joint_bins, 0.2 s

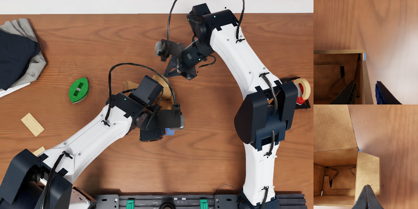R joints 18 131 121 -78 -42 -67, 396 -4 153, -18 65 -74, 97 1 -23, 0. L joints -36 93 58 -41 24 51, 230 10 92, -4 -47 -88, -100 -3 6, 22. Camera 61 32 795, 34 0 -94, 0 -100 0

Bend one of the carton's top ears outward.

119 119 124 122 132 130 40 129 128 128 128 129 129 60
